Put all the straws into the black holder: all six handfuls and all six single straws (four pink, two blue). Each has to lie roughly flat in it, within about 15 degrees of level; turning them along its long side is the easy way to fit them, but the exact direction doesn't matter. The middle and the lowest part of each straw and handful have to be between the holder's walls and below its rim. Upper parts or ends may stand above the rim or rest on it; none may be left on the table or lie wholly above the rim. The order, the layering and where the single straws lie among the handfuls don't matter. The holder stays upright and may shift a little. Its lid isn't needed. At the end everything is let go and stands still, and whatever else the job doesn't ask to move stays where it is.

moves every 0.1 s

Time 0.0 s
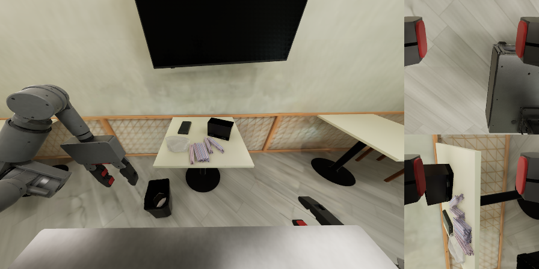C537 R607640298498538593500593462106e658611241 L394639331504600499600496501106e355575299 E500537

R498500501e500500501
R491502502500498501500e500500503
R482503505501496503500e500500507
R474503508501494504500e499501510
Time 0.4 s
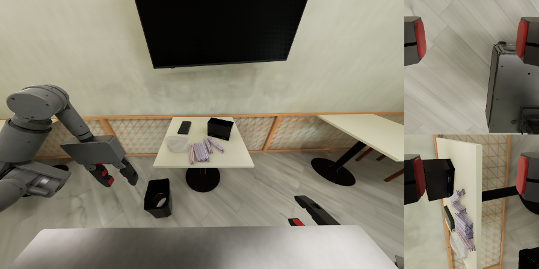C537 R602641300494537593499593463106e658611242 L394639331504600499600496501106e355575299 E500537

R466503510502493504500e499501512
R459504512503491505500e498500514
R453504513502489506500e499499518
R448505513502488505500e498499520
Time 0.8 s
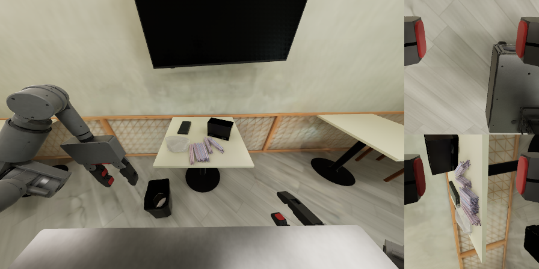C537 R584642305478532592497594467106e657611250 L394639331504600499600496501106e355575299 E500537

R443506513503487505500e497499521
R440506512502486506500e497497524
R438507511501485506500e498495526
R437508509501484505500e497493527
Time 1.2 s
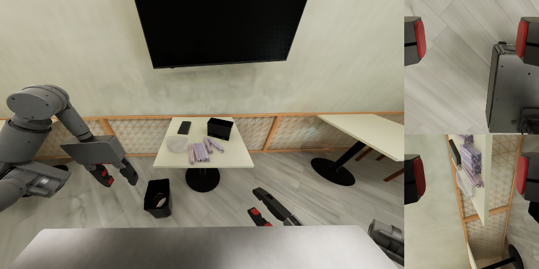C537 R559645310457526586496595469106e656609260 L394639331504600499600496501106e355575299 E500537

R438510507501484504500e497491528
R439512506500483503500e497489529
R441514504499483502500e497485531
R446516503498483500500e496484530
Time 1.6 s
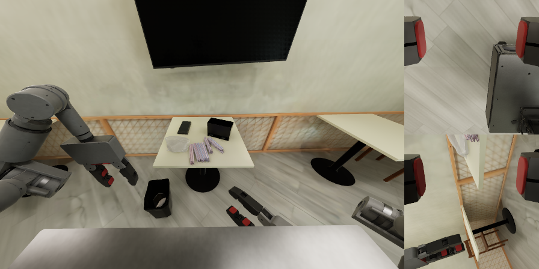C537 R533650313436524573500595468106e654604272 L394639331504600499600497501106e355575299 E500537

R450518502497483499500e497480530
R455519503497484498500e497478529
R461520503496485497500e496476527
R467520504495485496500e496473527
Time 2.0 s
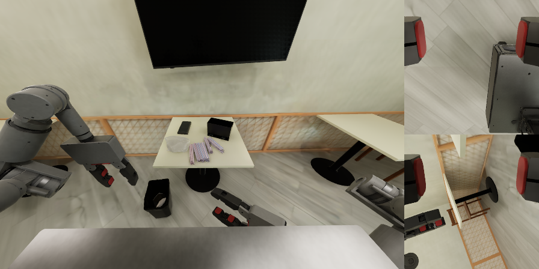C537 R515658315422530555510593465106e653594284 L394639331503600499600497501106e355575299 E500537

R473520504495486495500e497470525
R480520504494488493500e496470522
R486518506493489492500e496467521
R491515508493490492500e497465518
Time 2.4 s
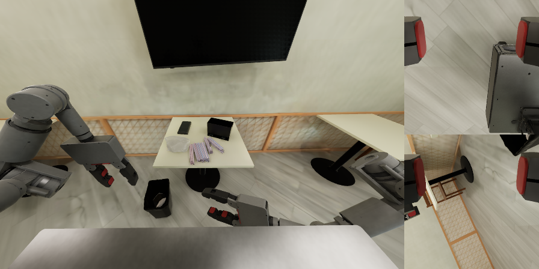C537 R507666318418542538526588460106e651580294 L394639331503600499600497501106e355575299 E500537

R497513508493491492500e496466515
R502510507493493492500e497465513
R506507507493494491500e496466510
R510504507493495491500e497465507
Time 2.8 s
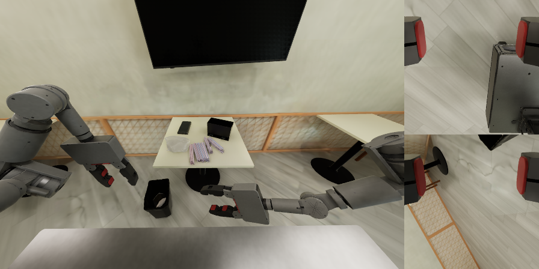C537 R508670323421555526540579455106e650566299 L394639331503600499600497501106e355576299 E500537

R513501506493496491500e497466505
R515498505493496491500e497467503
R516496504494497491500e497469501
R516496502494498491500e494468503
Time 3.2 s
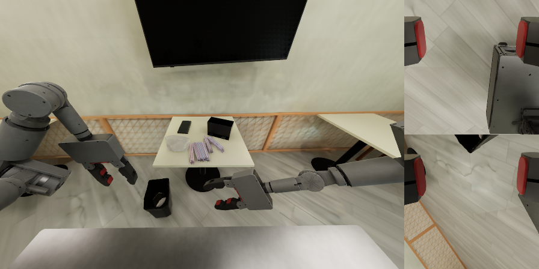C537 R515666325428567518551569449106e649551296 L394637330503600499600497501106e355574299 E500537

R517494501494499492500e496472500
R517492501496499493500e498476498 L500498500
R515492497496499494500e498479498 L500498500
R514493498496500494500e499482498
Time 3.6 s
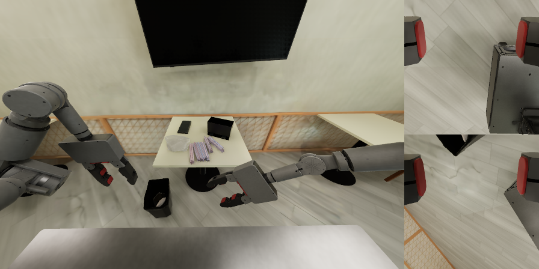C537 R521661326435575513558560445106e648540295 L394637330503600499600497500106e355574299 E500537

R512494498497500495500e499485499
R510496497498499496500e500488499
R508497496498500497500e500492500
R506499495e501495501
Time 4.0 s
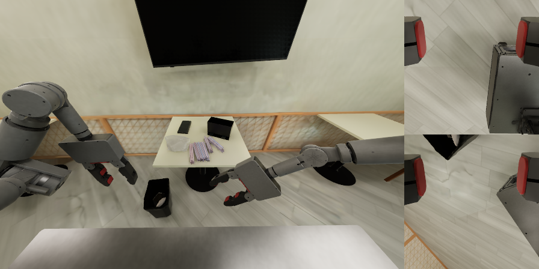C537 R524659327438578512560556443106e647536294 L394636330503600499600497501106e355574299 E500537

R503501496e501498502
R501502497
R502503496
R501503496
R501503496
R501502498
R501502499
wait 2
R507497501500500498500
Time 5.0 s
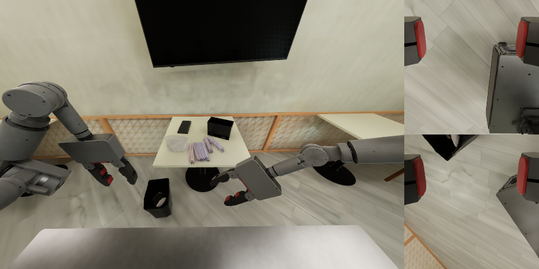C537 R525659327439579511561555443106e647534293 L394636330503600499600497501106e355574299 E500537

R514494502500499495500
R527487505499499491500
R537481506499499487500
R547476508500499484500
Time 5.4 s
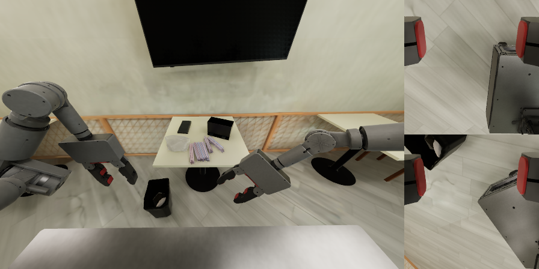C537 R538653328452587509570545444106e645523289 L394636330503600499600497501106e355574299 E500537

R554473510500499482500
R558472510500499481500
R560470511500498480500
R558472509499498480500
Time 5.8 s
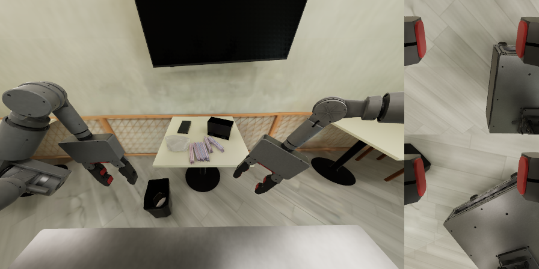C537 R563641333479597509581523446106e638509283 L394636330503600499600497501106e355574299 E500537

R557473508499499481500
R550476508500499483500
R543479507500499485500
R530485505500499490500
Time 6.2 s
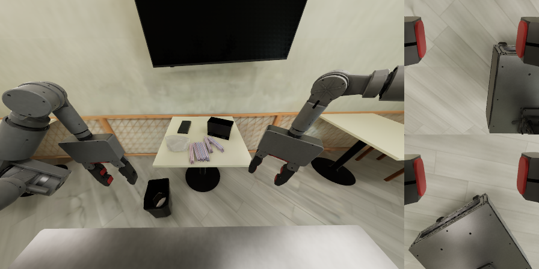C537 R583631336502600508585503447106e629502281 L394636330503600499600497501106e355574299 E500537

R519491503500499494500
R509496502500500497500
R502500500
hold
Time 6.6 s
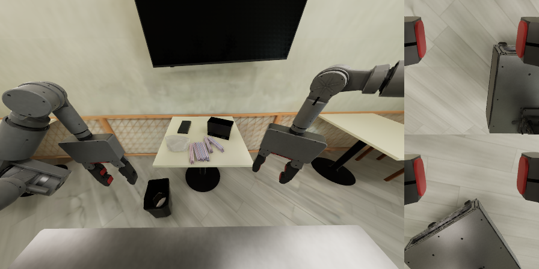C537 R586629337506599508585500447106e628501282 L394636330503600499600497501106e355574299 E500537

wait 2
B503497506
B506493512
B509490517
B511487520
B512486521
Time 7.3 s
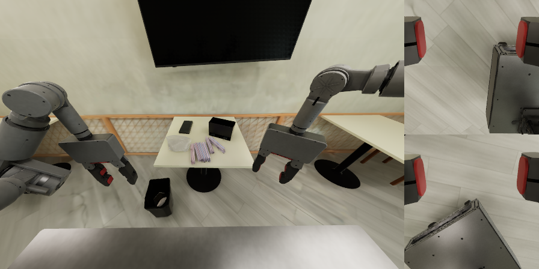C537 R586629337506599508585500448106e628501282 L394636330503600499600497501106e356574299 E500537

B513485522
B513485522
B513485522
B513486523
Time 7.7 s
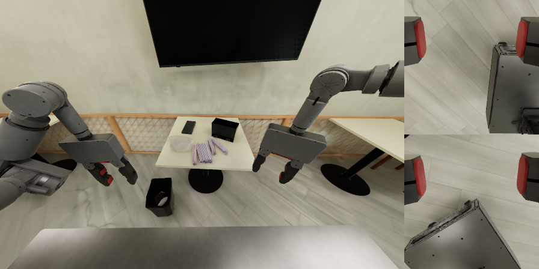C537 R585627335506599508585500448106e627498280 L393634328503600499600497501106e355571297 E500537

B513486523
B513486523
B512486523
B512485522
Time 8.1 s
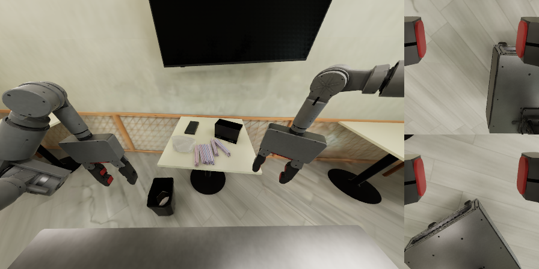C537 R586629339506599508585500447106e627501284 L394636332503600499600497501106e355573302 E500537

B512485522
B513485522
B513485522
B513485523
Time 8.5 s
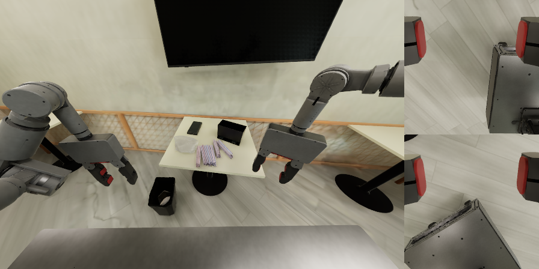C538 R587632338506599508586500449106e629503283 L395639328503600499600497502106e357576297 E500537

B513485523
B512486523
B512486523
B512486523
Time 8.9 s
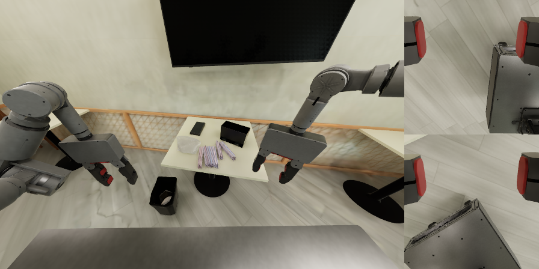C537 R589633337506599508585500447106e629505281 L396640332503600499600497500106e358577301 E500537

B513485523
B513485523
B513485522
B513485522
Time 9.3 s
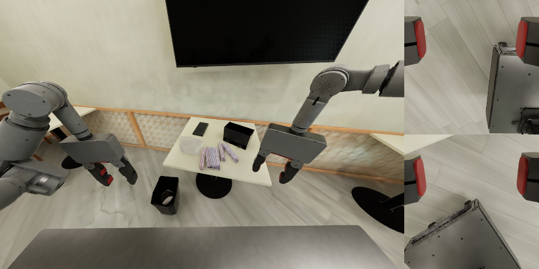C537 R587634334506599508585500448106e628506278 L394641326503600499600497501106e356578295 E500537

B512485522
B512485523
B512485523
B512485523
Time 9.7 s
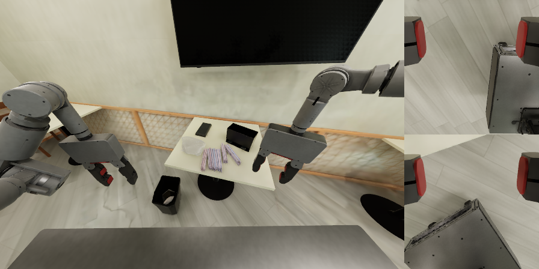C537 R585630338506599508585500448106e626501282 L392636330503600499600497501106e354574300 E500537

B512485523
B512486522
B513486522
B513486522
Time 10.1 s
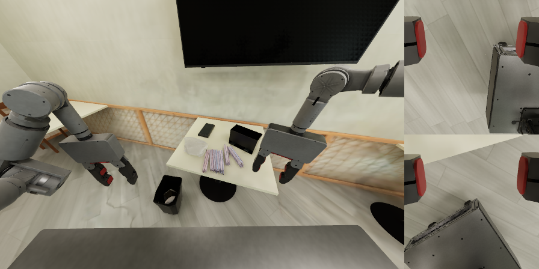C538 R587630339506599508585500448106e628502284 L395637330503600499600497501106e356574299 E500537

B513485523
B512485523
B512485523
B512485523
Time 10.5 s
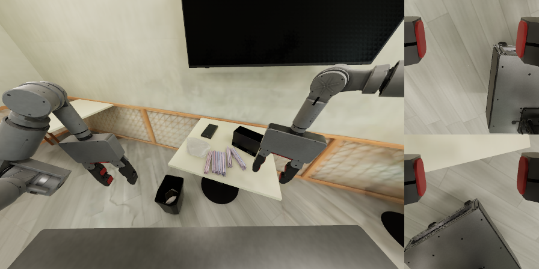C537 R589633338506599508585500448106e630504283 L396640331503600499600497501106e358577300 E500537

B512485522
B512485522
B512485522
B512485523
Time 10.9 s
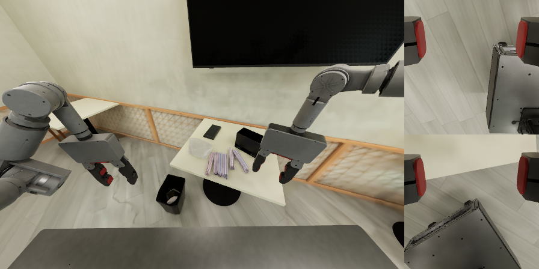C538 R586631339506599508586500448106e628502283 L394637330503600499600497502106e355575299 E500537

B512485523
B512485523
B512485523
B512485523
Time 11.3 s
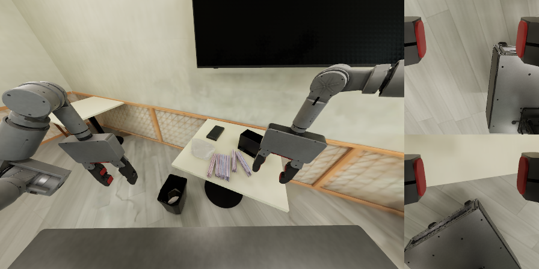C537 R587628337506599508585500447106e628499282 L394635331503600499600497500106e356572300 E500537

B512485523
B512485522
B512485522
B512485522
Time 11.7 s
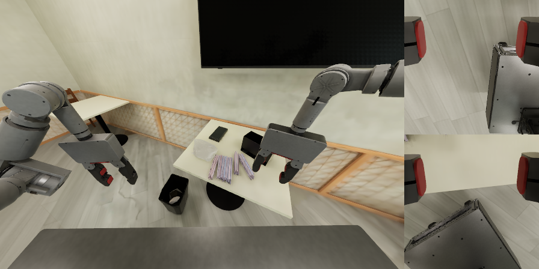C537 R589627340506599508585500447106e630498284 L396634333503600499600497501106e358571302 E500537

B512485522
B512485523
B512485523
B512485523
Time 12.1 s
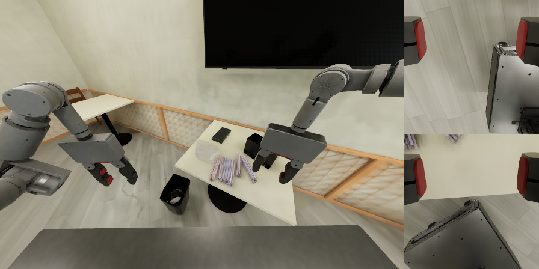C538 R585632340506599508586500448106e626503285 L392639330503600499600497502106e354576299 E500537

B512485523
B512485523
B512485523
B512485522
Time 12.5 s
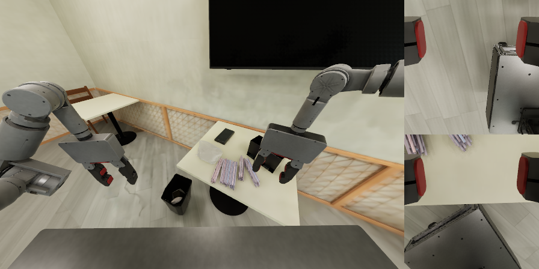C537 R587633339506599508585500447106e628504283 L394640332503600499600497500106e356577301 E500537

B512485522
B511485522
B511485522
B511485523
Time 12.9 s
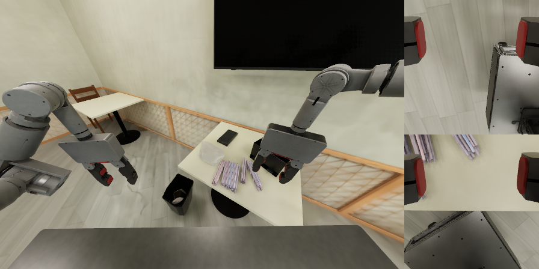C537 R589631341506599508585500448106e630502286 L397638334503600499600497501106e358575303 E500537

B512485523
B512485523
B512485523
B512485523
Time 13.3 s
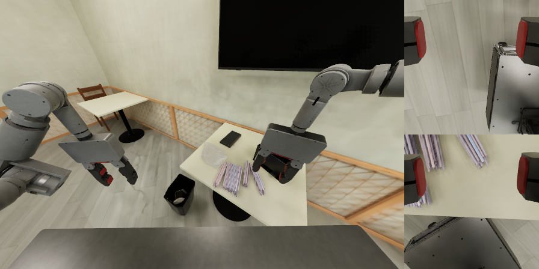C537 R587631339506599508586500448106e629503284 L395638330503600499600497502106e356576299 E500537

B512485523
B511485522
B511485522
B511485522
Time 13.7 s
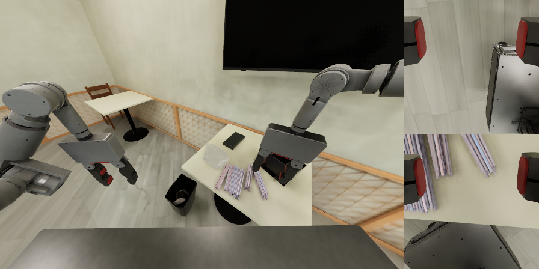C537 R589632340506599508585500448106e631503285 L397639332503600499600497501106e359576302 E500537

B511485522
B512485523
B512485523
B512485523
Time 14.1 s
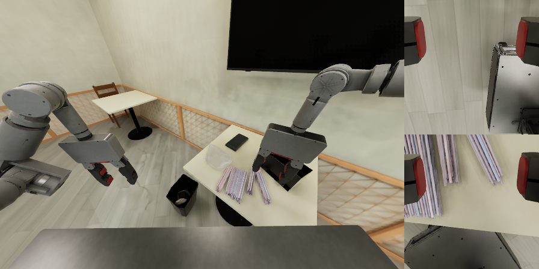C537 R590633337506599508585500447106e631505281 L397640332503600499600497500106e359578301 E500537

B511485523
B511485522
B511485522
B511485522
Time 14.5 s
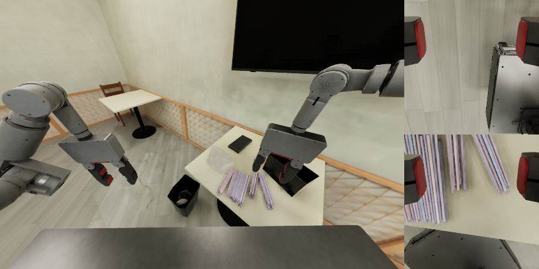C536 R587627343506599508586500449106e628499288 L394634333503600499600497502106e356571301 E500537

B512485523
B512485523
B509488517
B505492511
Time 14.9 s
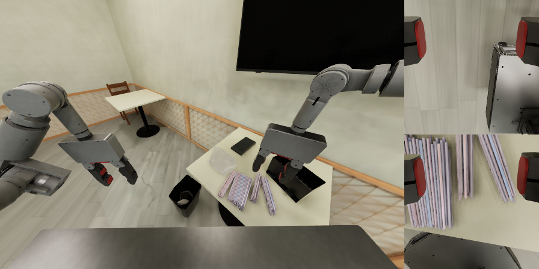C537 R585629340506599508586500448106e626501284 L392636331503600499600497502106e354574300 E500537

B502495506
hold
hold
hold
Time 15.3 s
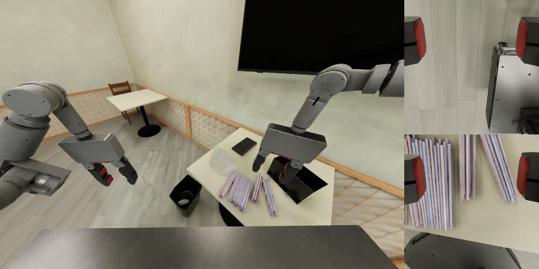C537 R588630338506599508585500447106e629501282 L396637332503600499600497500106e357574302 E497538

hold
hold
E310523
E310523
E357508
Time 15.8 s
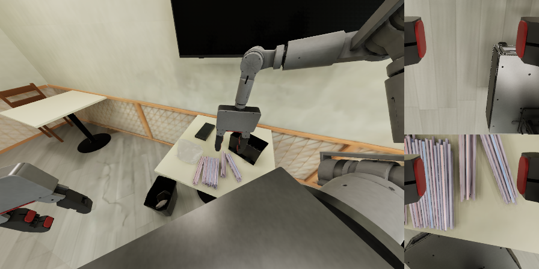C541 R540629365502599510599500486106e600501331 L367636281504600500591497541106e344573238 E475542

E427501
E483501
hold
hold
R504507499499500500500
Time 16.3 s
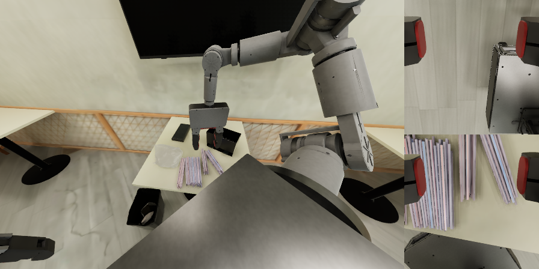C541 R508629369499599510599500511106e576501351 L362636245503600501578497562106e350573197 E462542

R509514497
R516525494497499499500
R521534493496500500500
R524540492496500500500
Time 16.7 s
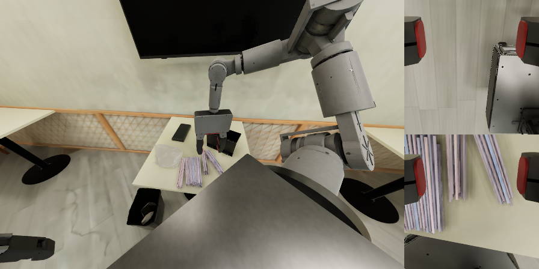C541 R515640367499600507599500512106e580504354 L362636245503600501578497562106e350573197 E462542

R525542492496500500500
R522537493496500500500
R520532493496501500500
R512520496
